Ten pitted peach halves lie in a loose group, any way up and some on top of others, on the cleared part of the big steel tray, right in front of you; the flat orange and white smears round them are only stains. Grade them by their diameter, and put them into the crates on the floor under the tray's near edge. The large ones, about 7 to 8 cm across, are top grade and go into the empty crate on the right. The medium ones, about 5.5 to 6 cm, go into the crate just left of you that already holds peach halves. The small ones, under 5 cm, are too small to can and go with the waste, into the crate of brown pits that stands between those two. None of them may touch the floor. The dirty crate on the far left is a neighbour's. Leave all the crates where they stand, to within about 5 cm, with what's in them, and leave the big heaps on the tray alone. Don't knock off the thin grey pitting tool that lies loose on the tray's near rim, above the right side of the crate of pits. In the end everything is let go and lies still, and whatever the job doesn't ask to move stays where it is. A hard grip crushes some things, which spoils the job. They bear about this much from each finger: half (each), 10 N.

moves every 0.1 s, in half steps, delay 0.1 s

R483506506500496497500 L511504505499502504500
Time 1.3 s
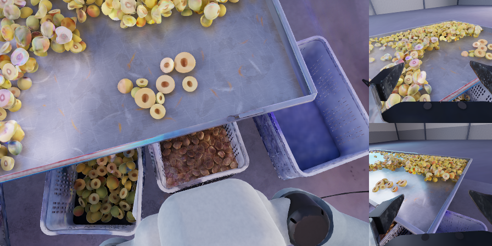C574 R625685343434525571572495569102e644705218 L357688262525523594597500474101e411706150

R468510511498494493500 L523508511497504506500
R447516518500490489500e513462501 L537512516496508510500e512470478
R435520521500486486500e516452504 L544518520495510511500e514460474
R431528520495486485500 L550524520492510512500
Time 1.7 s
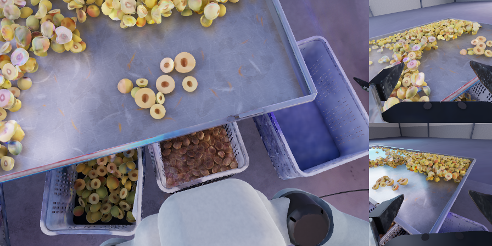C574 R616688346431530566567490574102e645701219 L363690266528527592595505470101e412704148

R431524520497486486500 L550518520495510511500
R431524520500486486500 L550516520495512511500
R431524523500486486500e513466527 L549518521493512510500e501466487
R430524522500486486500e515462528 L550520523493512510500e500458486
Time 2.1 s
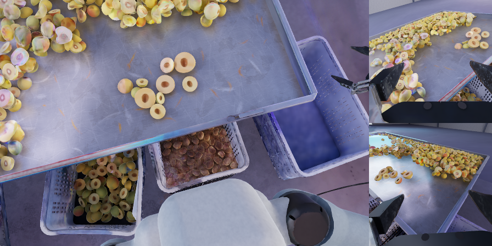C574 R603693350429537560559485579102e648696224 L373693270532532589592511463101e413700147

R431524520498486484500 L551522521492514512500
R433522519500486486500 L551514521493516513500
R431522520500486486500 L550512523493516513500
R433524519500486486500 L550512523493516510500e486466503
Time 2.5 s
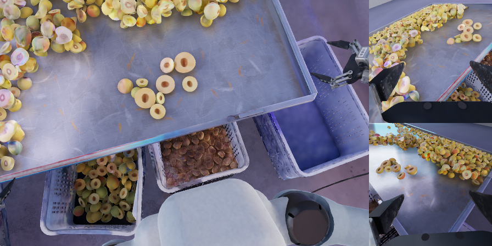C574 R589697355428544553550479584102e650690231 L382697274538540584587516453101e411695146

R430524519501488487500 L550512523493518510500e483460503
R433526519501488487500 L549516521492518512500
R431526517500486486500 L549514521493518510500
R433524519501486487500 L550512520493520510500
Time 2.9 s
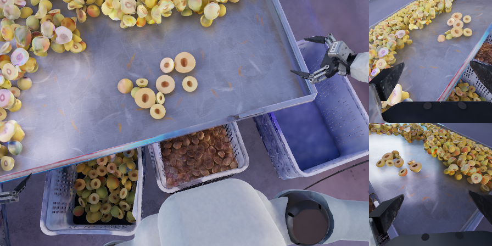C574 R576702359428551547540474588102e651687241 L392700278545546576579518442101e407689148

R433524519502488486500 L549514521493520510500e474468519
R433526519502488486500 L550512523492520509500e471462522
R430524516501488487500 L550514520492522509500
R434526517501488487500 L550514520492522509500
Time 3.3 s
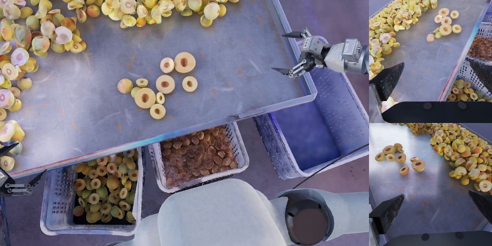C574 R562706363429557543530469590102e651682252 L402703283552553566569519430101e401684153

R434526517502488486500 L549514521492522509500
R434526517502488486500 L549512521490524507500
R432526516504488487500 L549512521490524507500e459472549
R461516509501492493500 L526506514496514504500e477474527
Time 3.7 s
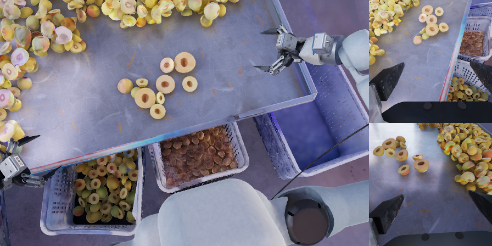C574 R549711367432562539519464591102e649678264 L412707287559561553555517418101e394681161

R466516506501494493500 L522506512496512504500
R464516512503494491500 L526506514493516504500
R458516510503492491500 L530506515493518504500
R478510506501496496500 L513502510497508503500
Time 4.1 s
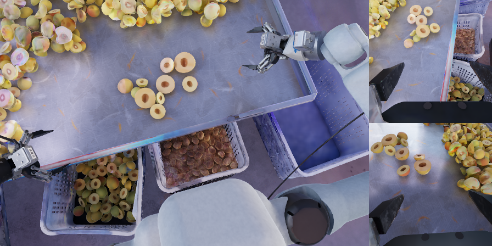C574 R541714368433565536512462592102e647676271 L418708289563564544546515412101e389679167

R485510507500498497500 L510500507499506501500
R482510508500498494500 L510502507497508503500
R480510506500496494500 L512502508497508503500
R485508505 L510500507499506501500
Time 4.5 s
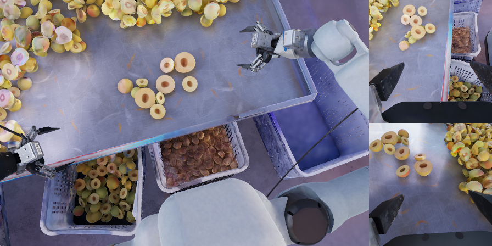C574 R537715369434567535509461592102e646675276 L420709290564566539541514410101e387678172

R489508506501498499500 L509500505
R487506505503498497500 L506500506499504501500
R487506505 L506500506499506501500
R487506502500498497500 L507500507499506501500
